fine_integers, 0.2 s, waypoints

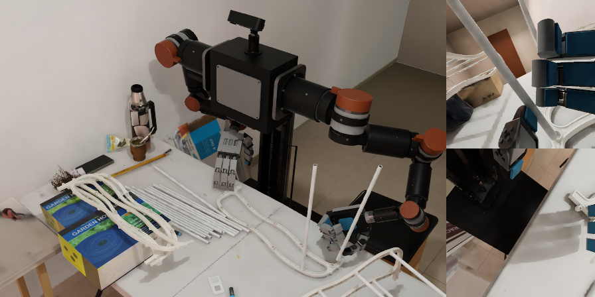R 42 -26 49, -24 -8 -97, -97 8 23, 141, tips -102 -34 149, -164 -200 127, -134 -218 125, -105 -236 123. L 236 602 103, 95 31 -7, 32 -95 5, 0, tips -98 74 130, -84 90 117, -48 86 87, -23 101 76. Camera 1417 1106 1380, -62 -55 -56, -67 75 0
4223,-2580,4868,19784,-21323,-1512,14070,-10170,-3410,14933,-16353,-20005,12739,-13432,-21837,12525,-10459,-23577,12350,23648,60151,10287,-21383,-3954,-20014,0,-9753,7406,12979,-8371,9030,11727,-4774,8606,8675,-2343,10096,7615

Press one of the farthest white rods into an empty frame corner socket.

4223,-2578,4785,19807,-21322,-1494,14182,-10178,-3448,14925,-16320,-19963,12771,-13418,-21817,12539,-10406,-23499,12402,23274,61158,10255,-21511,-4055,-19423,0,-9762,7421,12966,-8407,9089,11781,-4790,8637,8739,-2353,10119,7679
